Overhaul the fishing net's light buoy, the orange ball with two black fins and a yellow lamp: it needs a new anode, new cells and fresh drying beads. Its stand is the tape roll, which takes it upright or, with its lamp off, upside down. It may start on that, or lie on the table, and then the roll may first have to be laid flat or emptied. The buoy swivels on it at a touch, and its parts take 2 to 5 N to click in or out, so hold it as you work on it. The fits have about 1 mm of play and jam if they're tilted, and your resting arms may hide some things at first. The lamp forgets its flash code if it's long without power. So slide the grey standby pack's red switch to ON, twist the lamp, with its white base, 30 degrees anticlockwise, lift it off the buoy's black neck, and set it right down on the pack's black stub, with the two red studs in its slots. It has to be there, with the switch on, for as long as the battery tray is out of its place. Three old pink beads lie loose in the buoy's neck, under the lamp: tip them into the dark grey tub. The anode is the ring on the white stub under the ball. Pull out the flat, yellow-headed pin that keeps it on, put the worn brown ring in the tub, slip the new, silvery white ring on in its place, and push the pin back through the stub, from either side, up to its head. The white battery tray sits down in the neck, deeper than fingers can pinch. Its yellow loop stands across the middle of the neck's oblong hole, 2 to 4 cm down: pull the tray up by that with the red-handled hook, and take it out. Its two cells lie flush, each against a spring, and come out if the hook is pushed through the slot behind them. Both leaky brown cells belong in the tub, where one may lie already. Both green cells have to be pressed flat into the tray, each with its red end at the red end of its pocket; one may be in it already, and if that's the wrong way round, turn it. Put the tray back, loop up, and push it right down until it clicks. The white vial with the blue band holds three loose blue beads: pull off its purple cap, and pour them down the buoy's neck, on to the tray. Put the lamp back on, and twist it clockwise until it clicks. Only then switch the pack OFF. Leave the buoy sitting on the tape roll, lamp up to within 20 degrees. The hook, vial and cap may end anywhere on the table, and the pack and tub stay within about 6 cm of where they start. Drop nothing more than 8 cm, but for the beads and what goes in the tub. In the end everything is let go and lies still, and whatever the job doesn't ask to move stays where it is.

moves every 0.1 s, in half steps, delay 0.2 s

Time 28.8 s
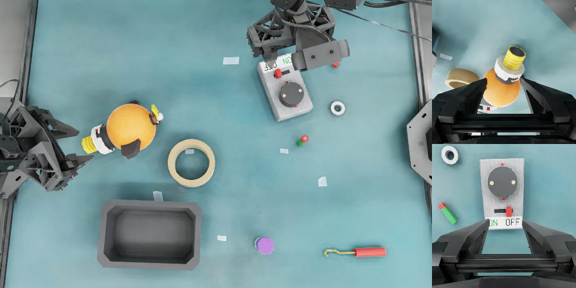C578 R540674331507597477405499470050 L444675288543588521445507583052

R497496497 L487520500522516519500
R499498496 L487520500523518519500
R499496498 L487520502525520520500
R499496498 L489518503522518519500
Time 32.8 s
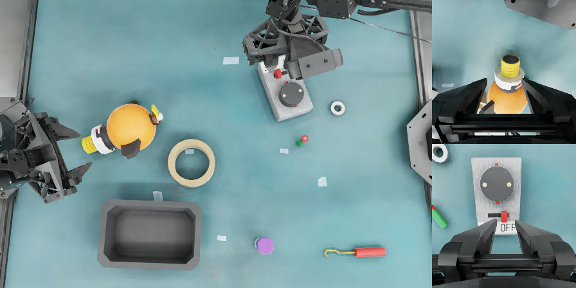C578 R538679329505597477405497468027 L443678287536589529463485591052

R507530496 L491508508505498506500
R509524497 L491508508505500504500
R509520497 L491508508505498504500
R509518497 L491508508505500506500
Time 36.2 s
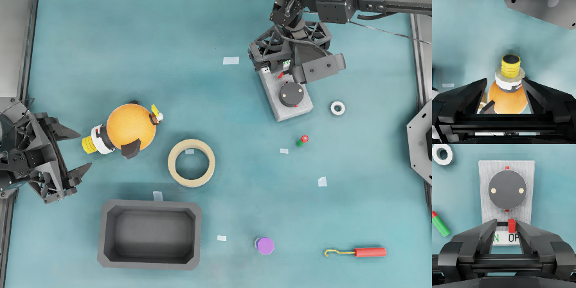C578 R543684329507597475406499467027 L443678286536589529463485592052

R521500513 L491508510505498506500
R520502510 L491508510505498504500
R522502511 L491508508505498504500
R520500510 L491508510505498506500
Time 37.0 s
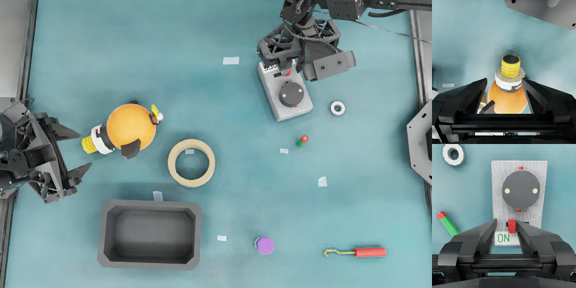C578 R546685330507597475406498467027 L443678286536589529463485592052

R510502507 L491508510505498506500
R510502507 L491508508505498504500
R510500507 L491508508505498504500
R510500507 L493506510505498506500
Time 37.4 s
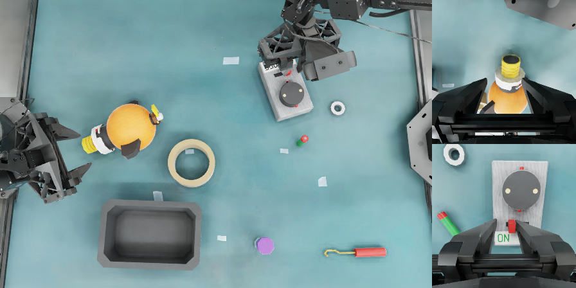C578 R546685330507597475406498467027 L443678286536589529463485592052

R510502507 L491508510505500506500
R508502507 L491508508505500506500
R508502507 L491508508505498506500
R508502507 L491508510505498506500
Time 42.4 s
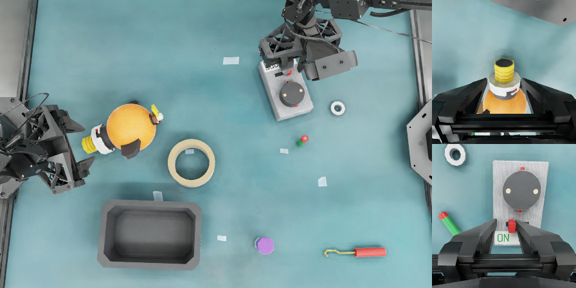C578 R547684330507597475406498467027 L444681291520594527466481592052

R507502506 L487532515499494518500
R507502506 L488532513501494511500
R507502506 L488528511502496507500
R507500506 L484524512502496509500
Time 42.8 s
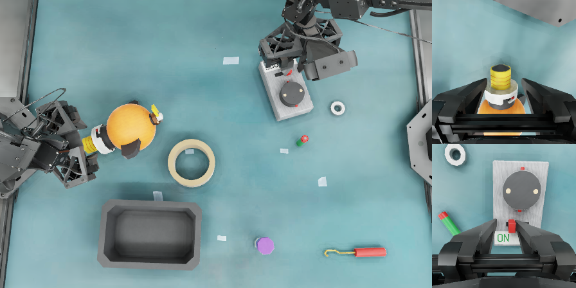C578 R547684330507597475406498467027 L444685292510596525465480591052

R507502506 L481522513502498509500
R507500506 L480526513502496509500
R507502506 L477528514503498509500
R507502504 L475528514503498509500
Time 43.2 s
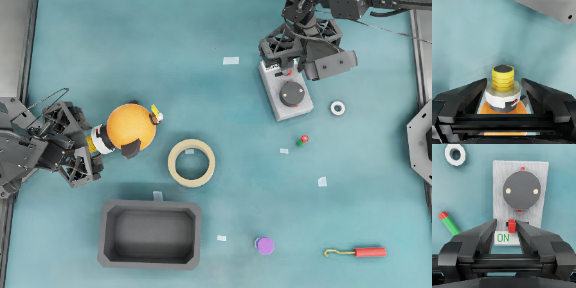C578 R547684330507597475406498467027 L446687293510596524465481592052

R507502506 L475524514503496509500
R505502506 L476518512503496509500
R507502506 L474514511503496509500
R507502504 L472514510503496509500
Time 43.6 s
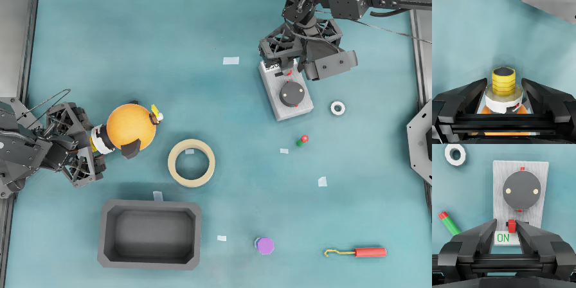C578 R547684330507597475406498467027 L446689293510596524465480592052

R507502506 L474512511503498509500
R507502506 L474514511502498509500
R507502506 L474514511502498509500
R507502506 L474512509503496509500
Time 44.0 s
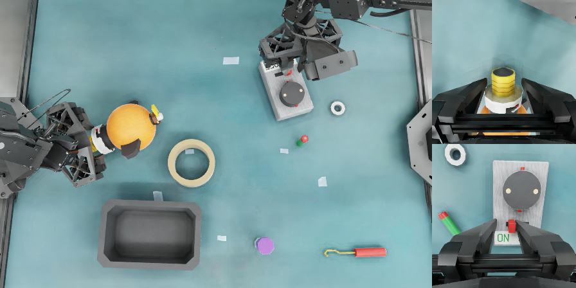C578 R547684330507597475406498467027 L446689293510596525465480591052

R507502506 L474512509503498509500
R507502506 L474512509503498509500
R507502506 L474512509503498509500
R507502506 L475512507502498509500
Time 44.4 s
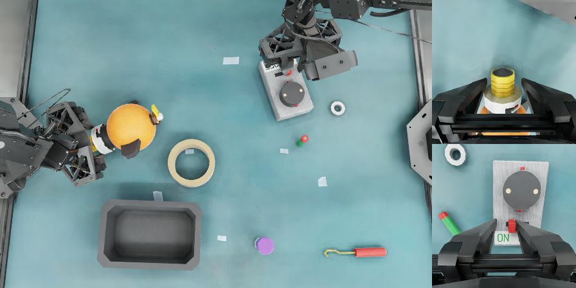C578 R547684330507597475406498467027 L446689293510596524464481591052

R507502506 L474512509502498509500
R507502506 L474512509503498509500
R507502506 L474512509503498509500
R507502506 L474512509503498509500
R507502506 L474512509503496509500
R507502506 L474512509503498509500
R507502504 L474512509503498509500
R507502506 L474512509503498509500
R505502506 L474512509503498509500
R507502506 L474512509503498509500
R507502506 L474512509503498509500
R507502506 L472512509503496509500
R505502504 L475512507502498509500
R507502506 L474512509503498509500
R507502506 L471512506503498509500
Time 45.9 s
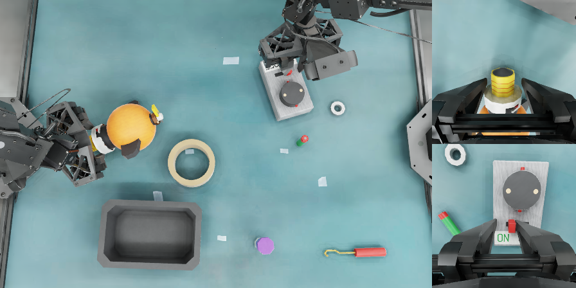C578 R547684330507597475406498467027 L446689293510596525464481591052

R507502506 L470512504503498509500
R507502506 L470512504503498509500
R507502506 L472510504502498509500
R507502506 L473510507502498509500
R507502506 L475510507502498509500
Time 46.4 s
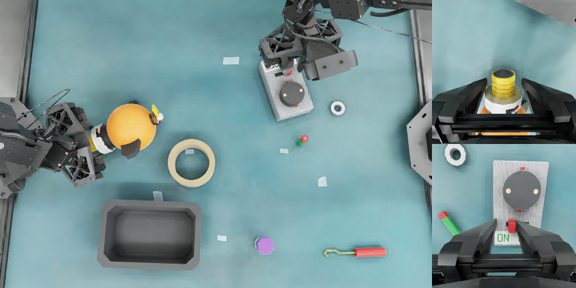C578 R547684330507597475406498467027 L445689293510596525463481591052

R507502506 L472512509503500509500
R507502506 L472512509503500509500
R507502506 L475510507503498509500
R507502506 L475510507503498509500
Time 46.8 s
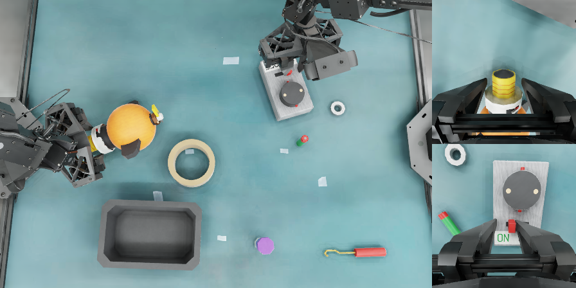C578 R547684330507597475406498467027 L445689293510596524464481591052

R507502506 L475510507503498509500
R507502506 L475512507502500509500
R505502506 L477510506502500507500
R507502506 L475510507502498507500
R507502506 L475510507503498509500
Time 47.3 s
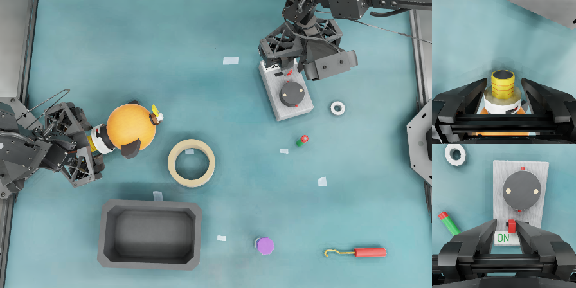C578 R547684330507597475406498467027 L445689293510596524464481591052

R507502506 L475510507503498509500
R507502506 L475512507503498509500
R507502506 L477512506502498509500
R507502506 L477510506502498509500
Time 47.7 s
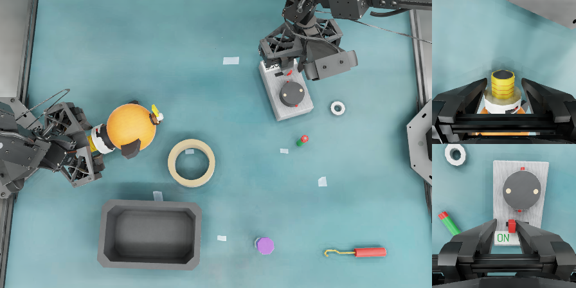C578 R547684330507597475406498467027 L445689293510596525464480591052

R507502506 L475512507503498509500
R507502506 L477510508504500507500
R507502504 L477510508504498507500
R507502506 L477510506502498509500
R505502506 L477510506502500509500
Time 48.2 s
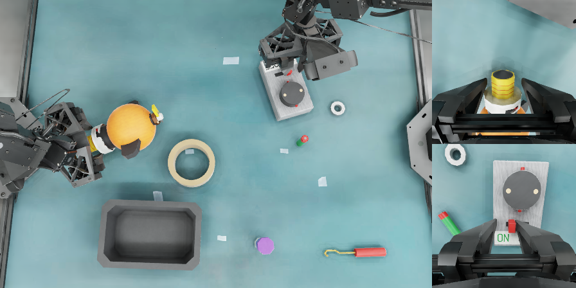C578 R547684330507597475406498467027 L445689293510596525464480591052

R505502506 L476510505503500509500
R507502506 L477510506504498507500
R507502504 L477510506502498507500
R507502506 L480512511502498509460
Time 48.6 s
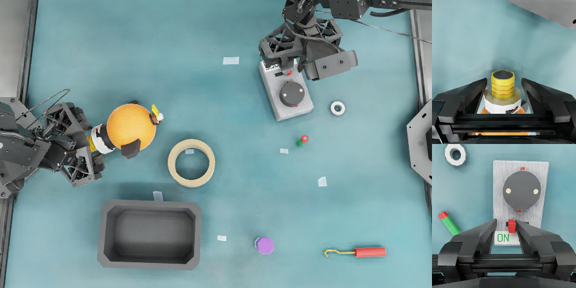C578 R547684330507597475406498467027 L445689293510596525464480591052

R505502506 L482512518503500509460
R505502506 L480512517503498509462
R507502506 L480510513502496507470
R507502504 L478510510502498507470
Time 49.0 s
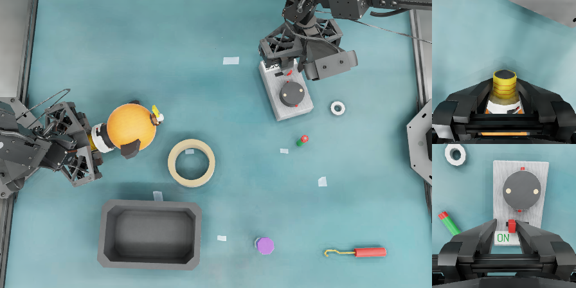C578 R547684330507597475406498467027 L445689294510596525464480591031

R505502506 L480510511503498509470
R507502506 L478510510503498509490
R507502506 L478510510503498509490
R507502504 L478510510502498509490
R507502504 L478510510503496509490
R505502506 L478510510503496509490
R505502506 L478510510503496509490
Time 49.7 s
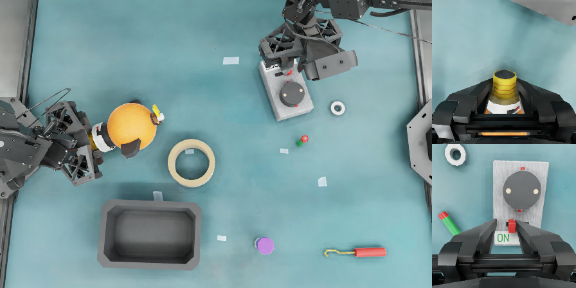C578 R547684330507597475406498467027 L445689294510596525465480592031

R505502506 L478510510502496507490
R507502506 L479510508502496507490
R507502506 L481510509502496507490
R507502506 L478510510502496509490
R507502506 L478510510502496509490
R505502506 L478510510503496509490
R507502504 L478510510504496507490
R507502506 L478510510502496507490
R505502506 L479510508502496509490
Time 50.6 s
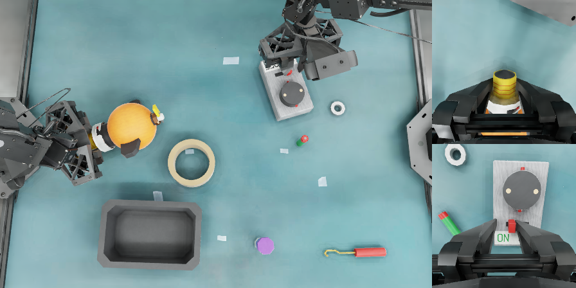C578 R547684330507597475406498467027 L445689294510596525465480591031

R507502506 L479510508502498509490
R507502506 L478510510503498509490
R507502506 L480498511504498507490
R507502506 L481484513504496507490
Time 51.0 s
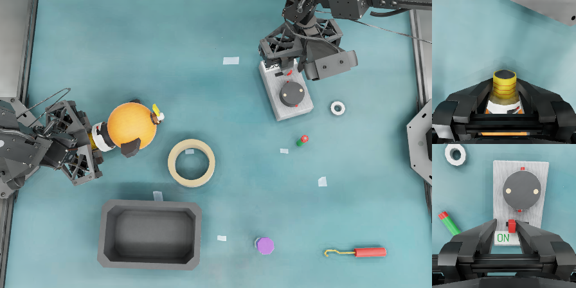C578 R547684330507597475406498467027 L445689294510596525465480592031

R507502506 L488472513502496507490
R505502504 L495464511500496506490
R507502506 L504458507
R507502506 L507454506
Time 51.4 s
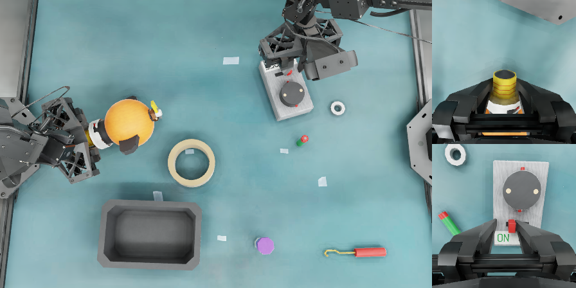C578 R547684330507597475406498467027 L445685295508596525465479591031

R507502506 L509452505
R505502506 L509452505
R507502506 L503470505
R505502506 L496488505
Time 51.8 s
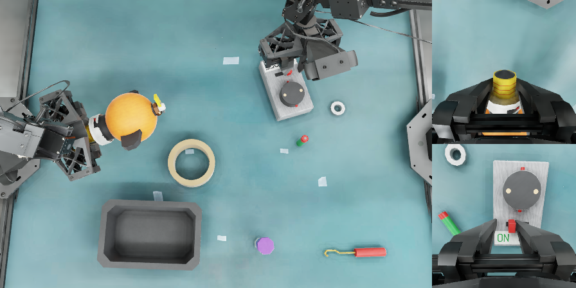C578 R547684330507597475406498467027 L447676295508597525465479591031

R505502504 L494500505
R507502506 L494502507
R507502506 L494502505
R505502506 L492502506
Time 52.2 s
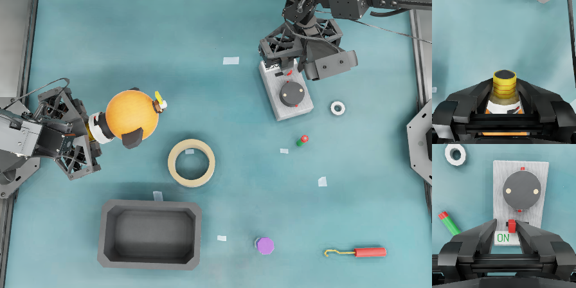C578 R547684330507597475406498467027 L448674295508597525464479591031

R507502506 L493502504
R507502504 L494502505
R505502506 L494502505
R505502506 L494502507
R507502504 L492502506
R507502506 L492502506
R505502506 L493502504
R505502506 L494504505
R505502506 L494502505
R507502506 L494502505
R507502504 L494502505
R507502506 L494502505
R505502506 L494502505
R505502506 L492504506
R507502506 L492504506
R507502506 L493504504
R505502506 L493504504
R505502504 L493504504
R507502506 L492504506
R501494502 L499500504496488493490
R496486499 L506494502489478482490
R492474498 L506494502484470477490
R485462494 L501498502482468476490
R487442496 L499500502482470478490
R485430495 L500502500482470478490
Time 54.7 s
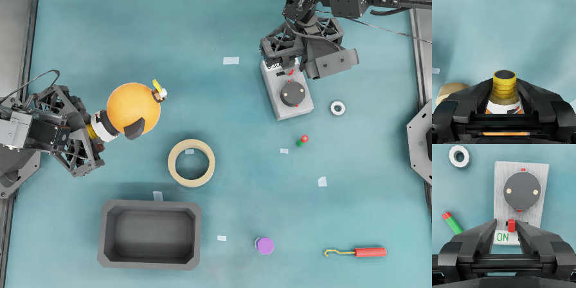C578 R548682330509596474405500468027 L451672294520596518450494586031

R483448495 L502502501482468478490
R483472495 L502502499480468477490
R483486493 L504500499479470479490
R483490495 L504500499479470479490
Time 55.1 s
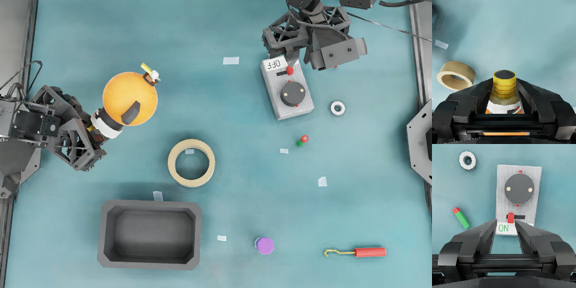C578 R548675331509596474405501468027 L454670294534593511436514576031

R483490495 L504502499477470479490
R483492493 L506502500477470479490
R483492493 L509500498475468480490
R483490495 L509500498475468480490
